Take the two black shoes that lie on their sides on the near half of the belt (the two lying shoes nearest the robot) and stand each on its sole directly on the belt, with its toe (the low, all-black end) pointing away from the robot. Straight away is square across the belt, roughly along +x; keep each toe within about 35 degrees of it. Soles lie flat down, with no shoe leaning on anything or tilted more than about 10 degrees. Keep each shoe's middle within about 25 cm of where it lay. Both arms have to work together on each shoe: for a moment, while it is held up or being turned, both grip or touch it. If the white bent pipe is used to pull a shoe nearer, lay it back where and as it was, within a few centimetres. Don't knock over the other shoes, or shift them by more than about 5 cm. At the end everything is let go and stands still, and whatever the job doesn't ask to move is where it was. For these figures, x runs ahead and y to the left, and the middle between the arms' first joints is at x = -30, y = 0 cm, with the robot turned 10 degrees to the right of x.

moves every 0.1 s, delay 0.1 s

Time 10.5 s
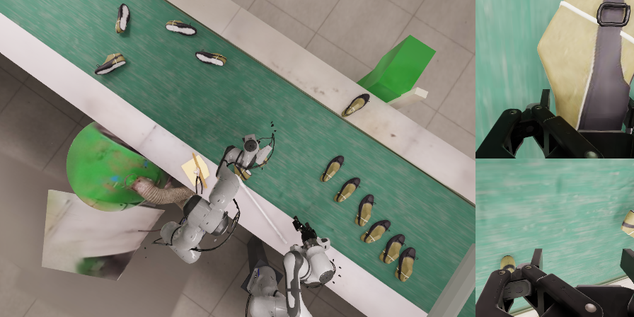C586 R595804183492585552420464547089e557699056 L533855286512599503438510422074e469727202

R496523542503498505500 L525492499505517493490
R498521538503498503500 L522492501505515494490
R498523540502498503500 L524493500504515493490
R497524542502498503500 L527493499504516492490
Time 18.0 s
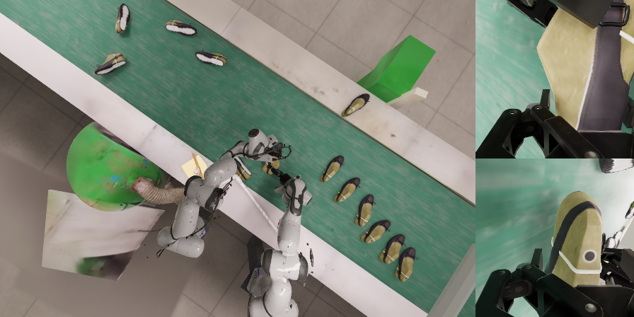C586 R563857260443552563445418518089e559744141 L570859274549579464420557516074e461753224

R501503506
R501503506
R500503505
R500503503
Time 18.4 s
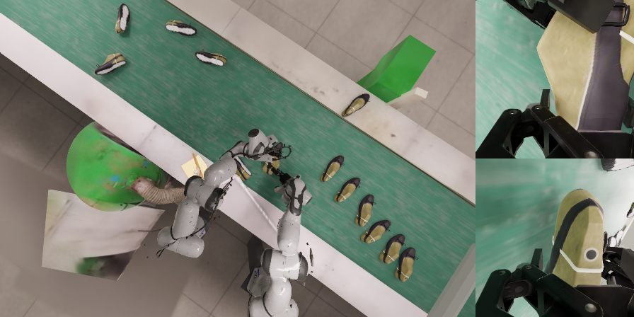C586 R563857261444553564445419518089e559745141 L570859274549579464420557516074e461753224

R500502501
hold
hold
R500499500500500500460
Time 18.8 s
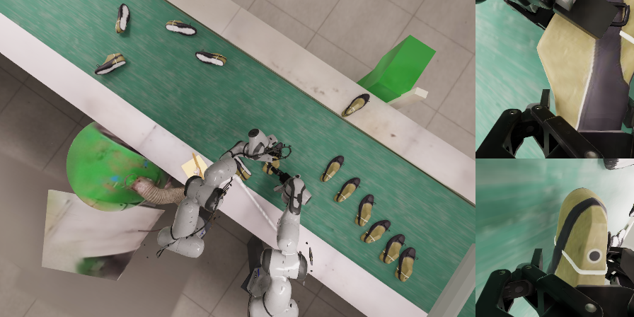C586 R563858261444553564445419519089e559745142 L570859274549579464420557516074e461753224

R500499500500500500460
R500499500500500500460
R500499499500500500460
R500499499500500500460
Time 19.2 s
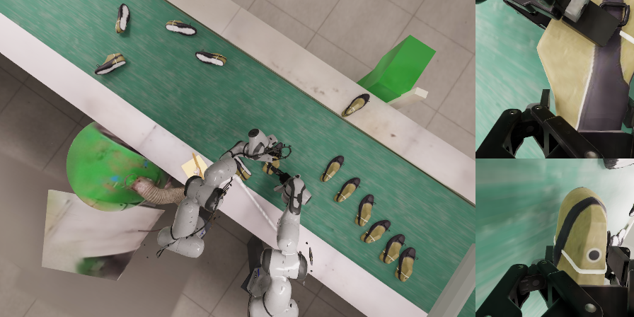C586 R563858262444553564445419520056e559745142 L570859274549579464420557516074e461753224

R500499499500500500460
R500499499500500500460
R500499499500500500460
R500499499500500500460
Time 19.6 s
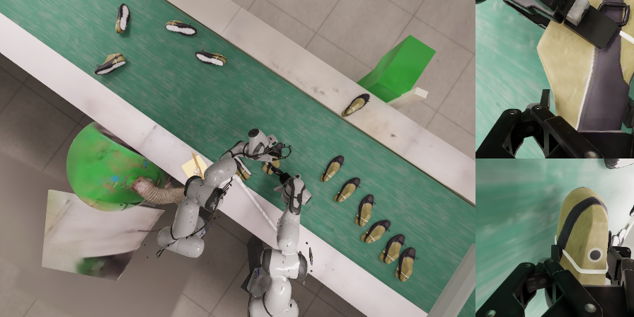C586 R563858262444553564445419520055e559745142 L570859275549579464420557516074e461754224

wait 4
R500502498499500499490 L499504501499500499490
R500505498498500498490 L498509501497500498490
R498509498496500497490 L497514502496500496490
R497514499495500496490 L496518502495501495490
R496516500494499495490 L496520503495501495490
R497516501495499495490 L496521504495501494490
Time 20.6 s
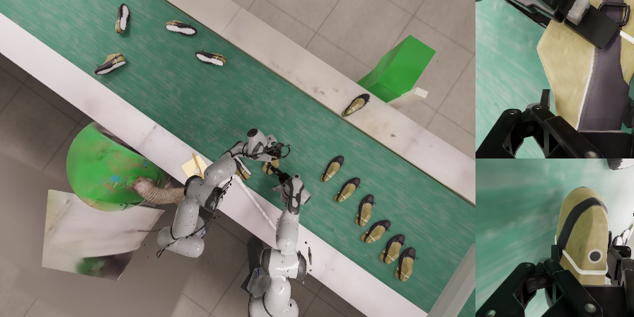C586 R562860261446556563444420523055e558746142 L569862274551577462420559513074e461755225

R499514502496499495490 L499517505496501494490
R501511503497499495490 L500515506496502495490
R502507503497498496490 L502511506497502495516
R504505503498498497490 L503508506498502496516
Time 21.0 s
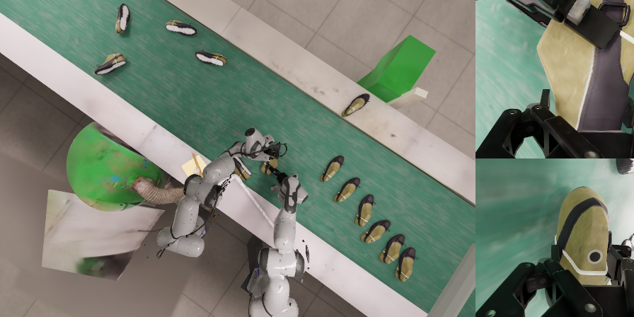C586 R561863261448559561442423525055e556747143 L568865274552575460421561511074e460758227

R504503503499498497490 L503506506499501496516
R503501504 L502507504499502497509
R503498505 L500511501499502498500
R503498505 L498513500499502498500
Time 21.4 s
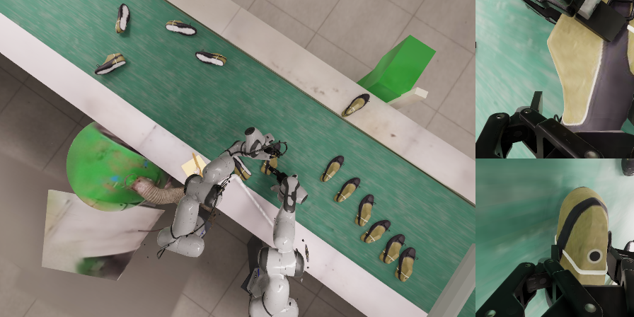C586 R561865261448561560441424526055e556748143 L569863275554574460422562511089e460759227

R503498505 L499513501
R502497504 L499511501
R501497503 L500506501
R499497502
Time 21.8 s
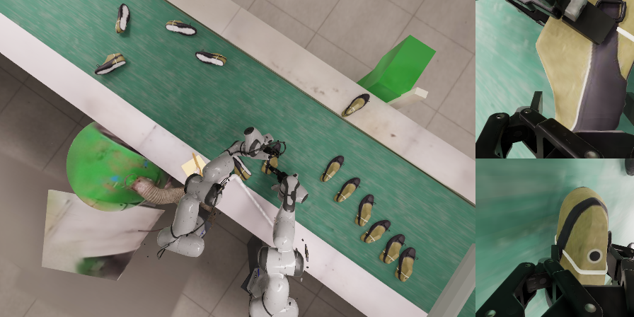C586 R562865262449562560439425525055e556748143 L568867275555573458424564511089e459762228

R499497501
R498497500 L497497505
R499497500 L493498510
R499497500 L487499514
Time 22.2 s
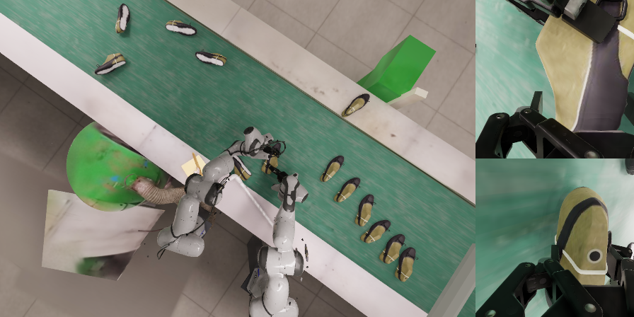C586 R562865262449562560439425525055e556749143 L569866276555572458424564511089e459763228

R499498499 L483500516
R499498499 L477496516
R499498499 L474491516
R498496500498500498490 L471482514
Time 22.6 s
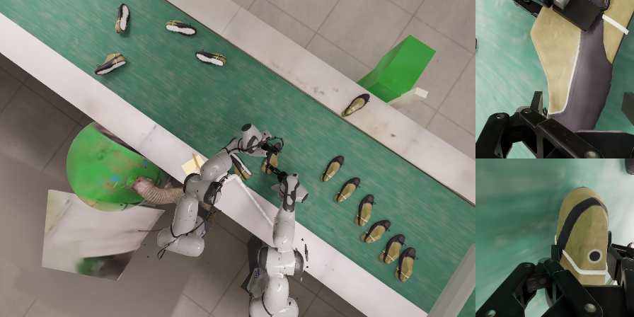C586 R562865262449562560439425525055e556749143 L564864282556572458425565511089e457762229

R497494500497500496490 L469472511
R495491502493500490490 L467468513
R493488504490500485490 L464466514501501503500
R491488505488500481490 L462469514501501503500
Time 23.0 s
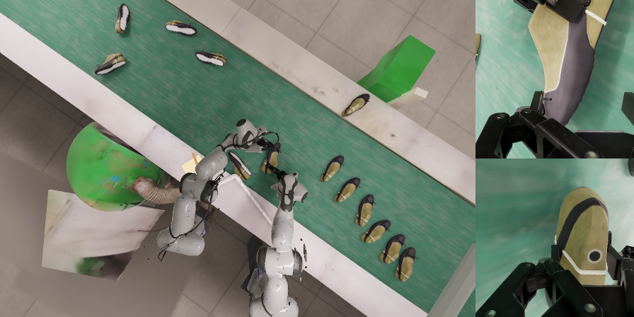C586 R561864262452569555434431529055e552748143 L556857288557571458425566510089e452760230

R490489506488500479490 L461472515501501503500
R491493506488501479490 L462475515501501503500
R494498505489501479490 L463476515501501503500
R497501506489501479490 L464476516501501504500
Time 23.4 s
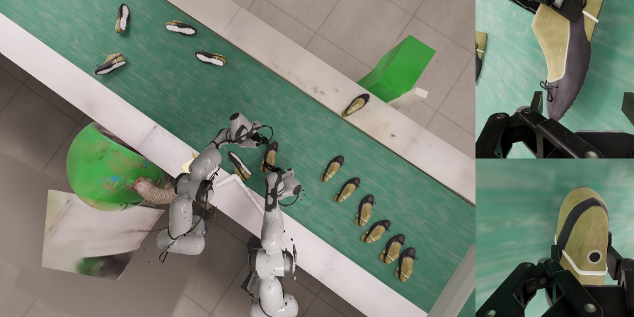C586 R556861264467584543421450536055e542747142 L546848295557571458426566510089e447756230

R500505507489501478490 L465476517501501504500
R502508509489501478490 L466477518501501504500
R501511510489501479490 L467477518501501504500
R501513509490501481460 L467478518501501503500
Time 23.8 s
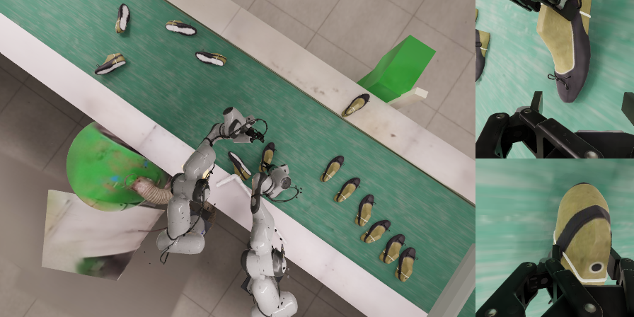C586 R554860265486594532413472541052e533750142 L537841301557571458425566510089e443754231

R502515508490500483460 L468478518501500503500
R504517506491500485460 L469479518501500503500
R506517505492500487490 L469479518502501504500
R507516504493500489490 L478486512502501504500
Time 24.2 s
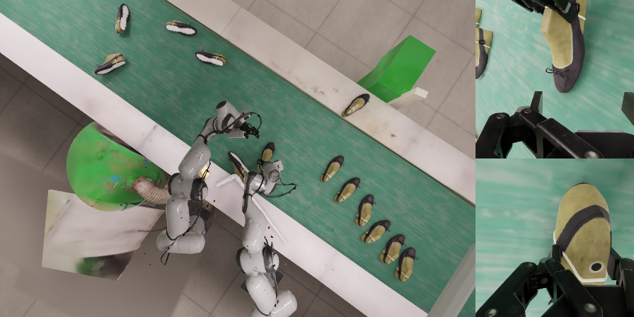C586 R552861266499597524410489543052e528757142 L529834307557571458425566510089e441754231

R508515503494500491490 L487492507502501503500
R509514502496500494490 L495498502501500503500
R510512501497500496490 L498502499501500503500
R510511500498500497490 L498503499501500503500
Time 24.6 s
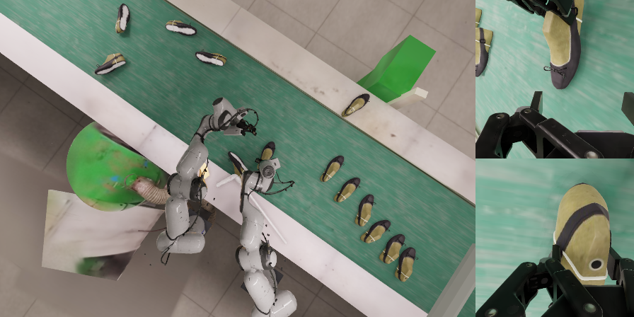C586 R551862268505598521410495543052e527761143 L526832309556571458425566511089e440754232

R509510499498500497490 L498503499501500503500
R509510498498500498537 L498502499501500503500
R508508499498500498537 L499501499
R507507499498500499537
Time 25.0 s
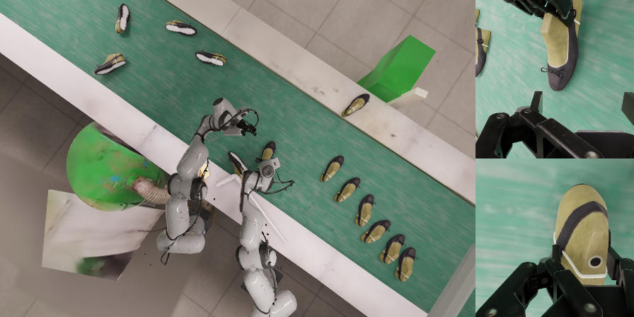C586 R553863268507598520410497543060e527762144 L526833309555572458424565511089e440754232

R503506498499500500528 L499498500
R499506498499500501519 L499498500
R497504498499500501510
R496502499
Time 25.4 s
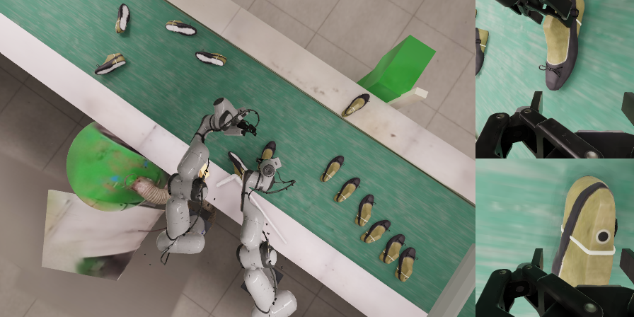C586 R555864267508598519410499544089e528764144 L525832309554573459424564512089e441754231

R496501499 L500502498
R497500499 L500502498
R498500499
hold
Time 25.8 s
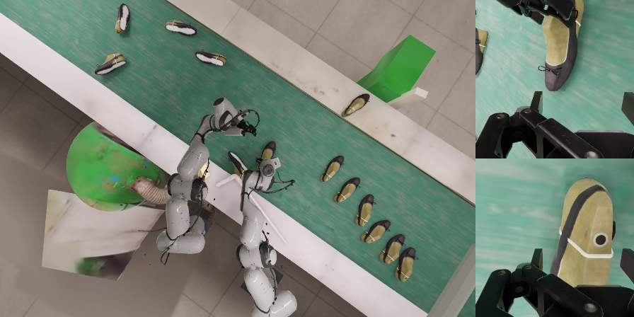C586 R554865267507598519410499544089e528764144 L525833308554573458423563512089e441753231

hold
hold
R499487497
R498475495
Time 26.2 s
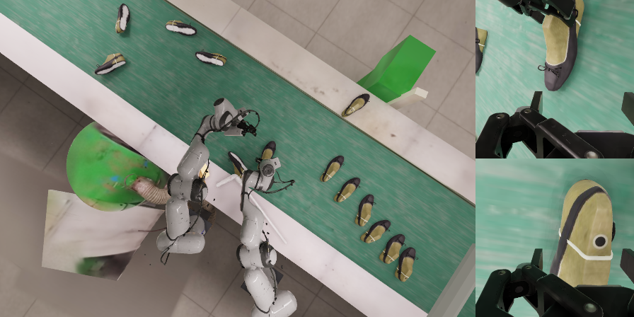C586 R554865267507598519410498544089e528763144 L525832309554573459423563511089e441753231

R497462492
R497456488
R497457484
R498470483
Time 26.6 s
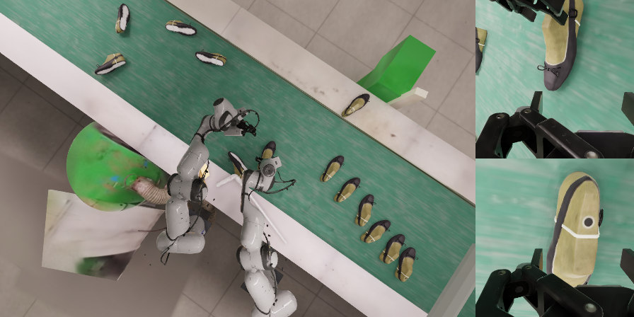C586 R553854269506598520410497543089e528758143 L525833309554573459423563511089e441753231

R498477482
R499482482
R500484483
R500484485
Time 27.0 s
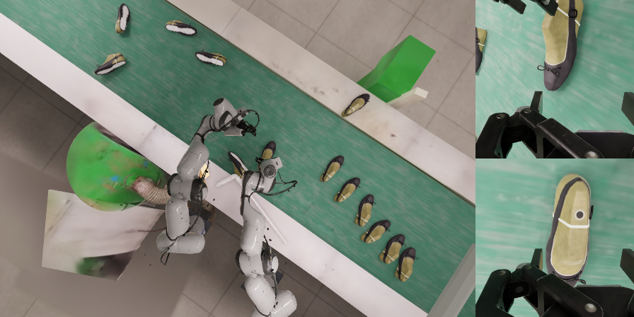C586 R552848267506598520410496543089e527753141 L525833309554573459423563511089e441753231

R501485486
R501486486
R501487486
R501487486
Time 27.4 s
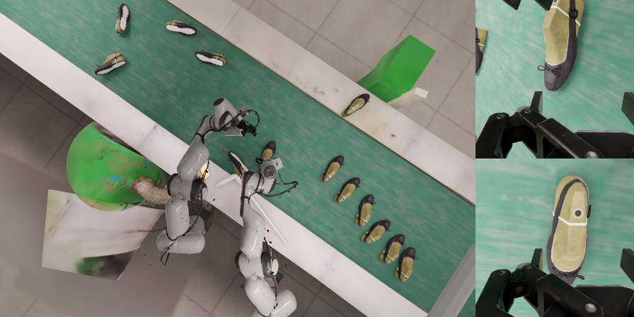C586 R552844266506598520410497543089e527750140 L525832309554573459423563511089e441753231

R500487487
R500490487
R500493488
R501496489
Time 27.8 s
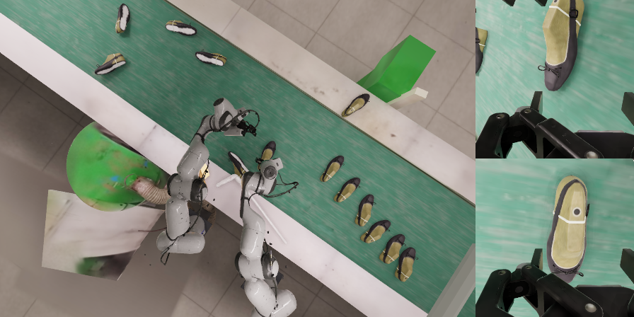C586 R552842265506598520410497543089e526748139 L525832309554573459423563511089e441753231

R501497489
R501498489
R501497490
R500497491
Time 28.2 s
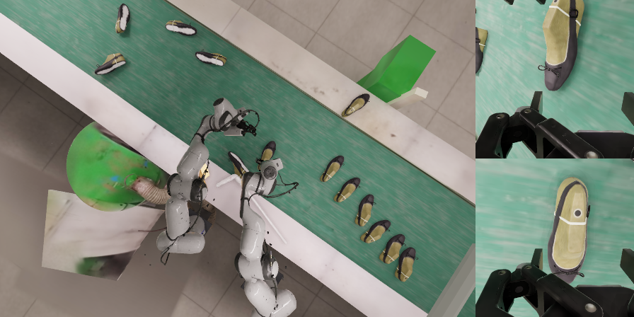C586 R552842264506598519410497543089e526748138 L525832309554573459423563511089e440753231

R500497494
R500498496
hold
hold
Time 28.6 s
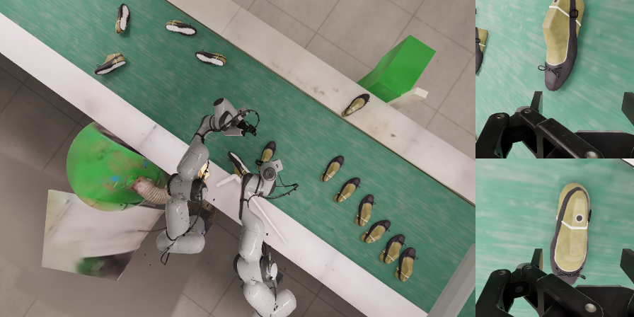C586 R552841262507598519410498544089e525746137 L525832309554573459423563511089e440753231

R501501502
R501501503
R500501503
R500501503
R500501503
R500501503
R500501503
R500501503
R498497502501495498500 L491500497501501498500
R495494501500491497500 L481501493502502496500
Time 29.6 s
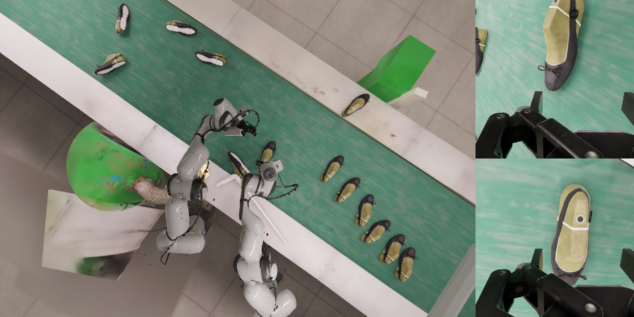C586 R552841262507598518410498543089e524746137 L525832309555573459424564511089e439752231

R482491498500485496500 L468500488503504493500
R470489496500480496500 L458498483504505491500
R469490495500483497500 L462496483504504493500
R463492493500483497500 L463495480504504493500
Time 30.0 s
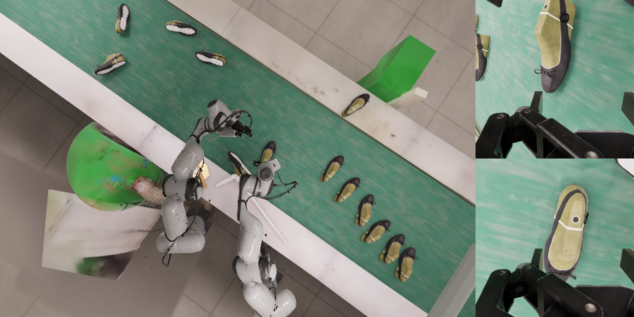C586 R546839262509598519405503530089e522745136 L516834307559570459430569516089e433748230

R460495491500483497500 L465495478504504493500
R460498490499483497500 L469495478504504494500
R457500490499483497500 L467496479505504494500
R455502490500483497500 L465496479505504493500
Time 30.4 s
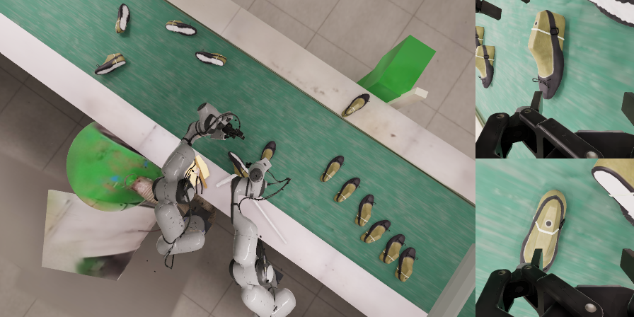C586 R534838261510598519401508514089e519744134 L505834303562567459436573521089e424742228

R458502491500485497500 L466496480505504493500
R457504492500484497500 L465496480505504493500
R457506492500483497500 L464496480505504493500
R459506494500484498500 L467496482505503493500
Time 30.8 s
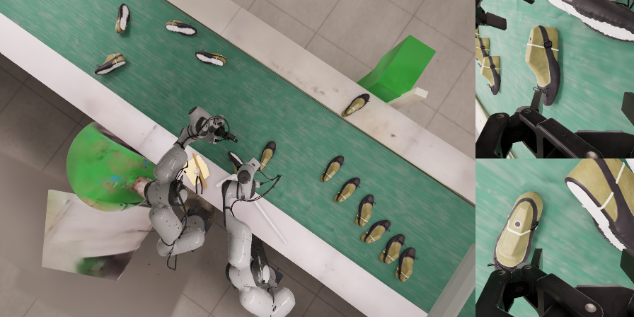C586 R520839259512597520401512499089e515744131 L494835299566563459443577527089e417738225

R460509495500483497500 L466495481505503493500
R463510497500483497500 L467495482505504493500
R467511500500483497500 L469494482504504493500
R477509502500487497500 L478493486503503495500
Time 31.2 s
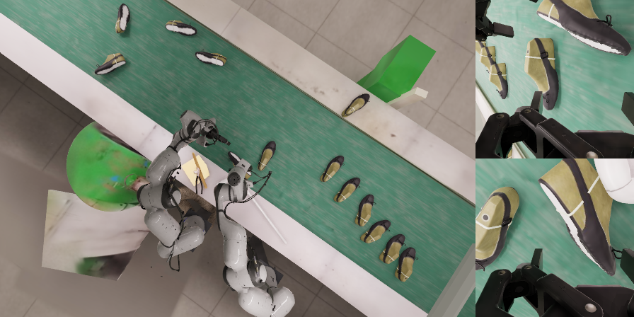C586 R508842257511597520402515484089e512745130 L484835295569560460449580533089e411735222

R485510505500489497500 L482492486502503495500
R491511506501490497500 L485492487502503496500
R493512507501490498500 L486491487502503496500
R494511507501491498500 L487491488501503496500
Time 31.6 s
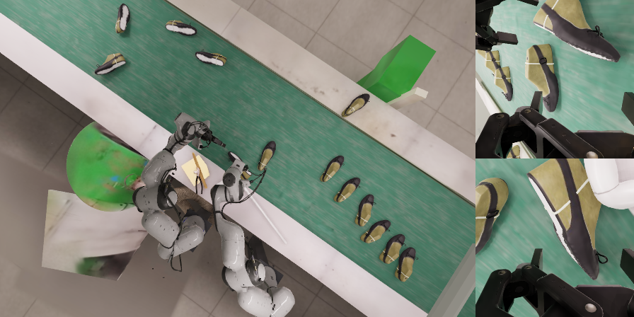C586 R505844257512597520405517475089e511746130 L479836293571559461453581536089e408734220

R495510507501492498500 L488491489501502497500
R495509507501493499500 L489491491500502497500
R495509507501493499500 L490491491500502497500
R495509507501493499500 L491491491500502497500
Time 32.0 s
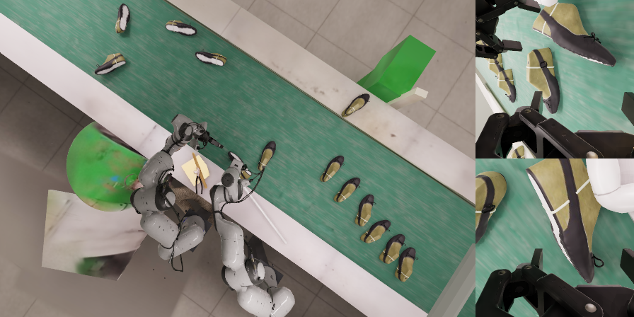C586 R503845257512597520407518469089e510747130 L475836292572557460456582537089e406733219

R496508507501494499500 L492491492501502497500
R497507507501495500500 L494491493
R498506507501496500500 L496490494
R498505507501497500500 L498490494
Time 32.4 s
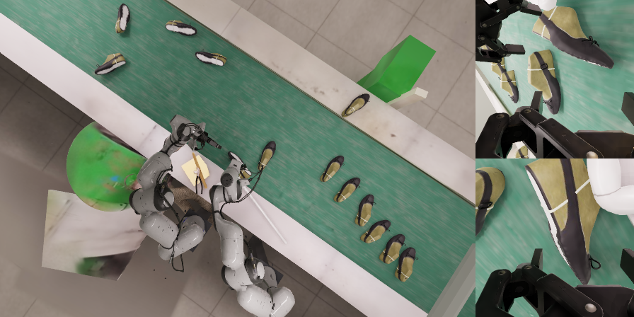C586 R503846257513597521408519466089e510748131 L473836291573556461457582538089e405733219

R498504507501497500500 L499490495
R498504507 L499490495
R499504506 L499491495
R500503504 L498492496
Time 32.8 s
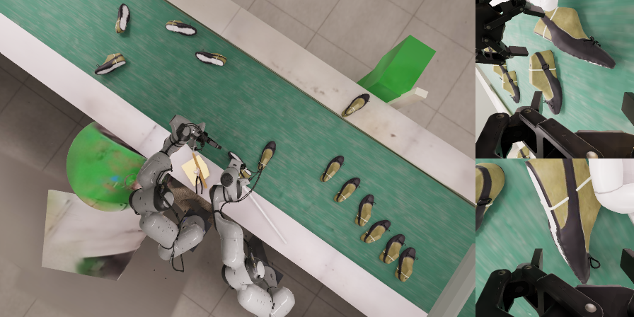C586 R502847258512597521408519465089e510749131 L474835290573556460458582539089e405733218

R500502502 L498495497
L498498498
L498501499
L499502500
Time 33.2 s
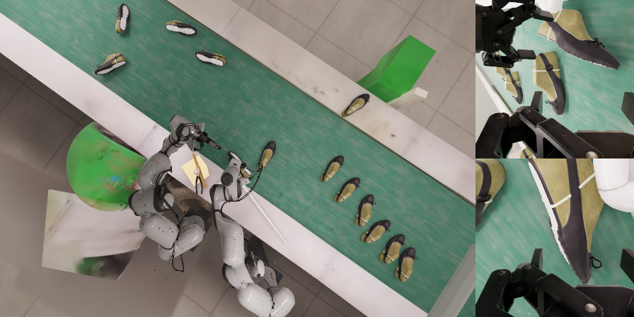C586 R502848259512597522409520464089e511749132 L473833290573556460458582539089e405731218

L500502500
hold
hold
hold
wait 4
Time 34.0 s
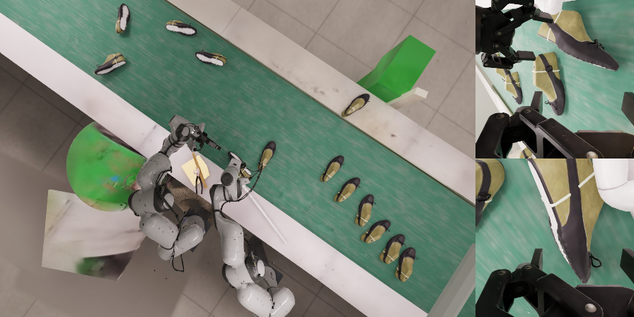C586 R502848259512597522409520464089e511750132 L473833289573556459459582539089e405731218

hold
L499501502
L499500502
R503514502500500501500 L500500502
R506528505
R508538508501499502500
R508546512
R506548514
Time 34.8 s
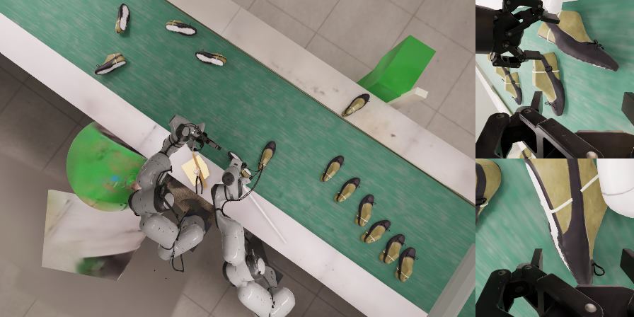C586 R505856259512597522409519464089e512753134 L473834289573556459458582539089e405731218

R503543515
R500537516
R498528515
R497522514
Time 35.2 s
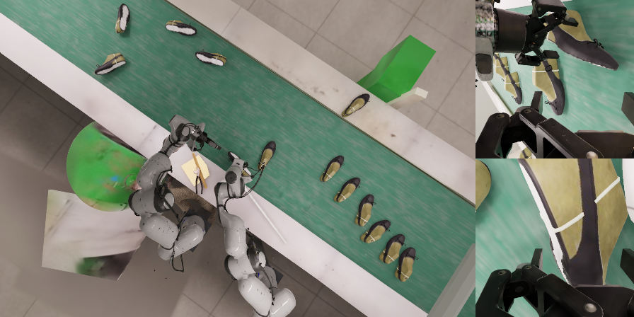C586 R507867261512597522409519463089e513760137 L473833290573556460458582539089e405731218

R496516512
R496512511
R497509510
R499508509
